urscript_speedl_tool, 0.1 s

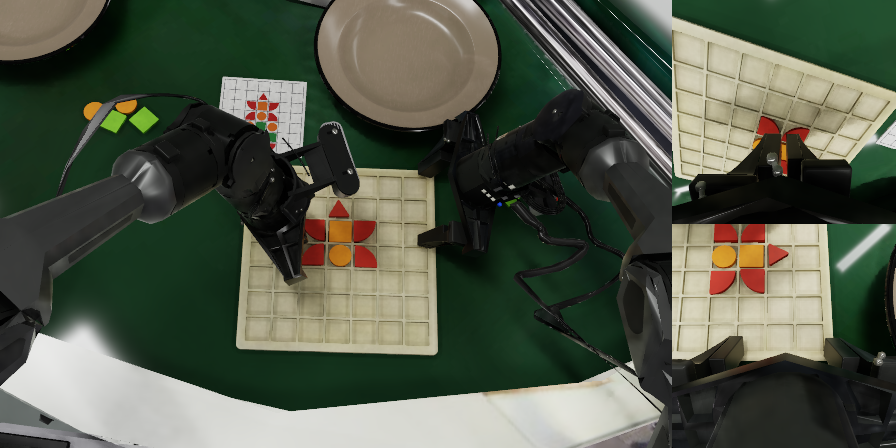R 153 844 359, -51 86 1, 3 0 100, 76. L -5 809 311, 29 96 3, -28 5 96, 4. Camera 865, 5 93 36, 100 -5 0

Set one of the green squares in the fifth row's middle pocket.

speedl(in_tool([0.000, 0.000, 0.000, 0.00, 0.00, 0.00]), a=5) # right
rq_move(24) # right
speedl(in_tool([0.011, 0.050, -0.020, -0.06, 0.03, -0.73]), a=5) # left
rq_move(227) # left
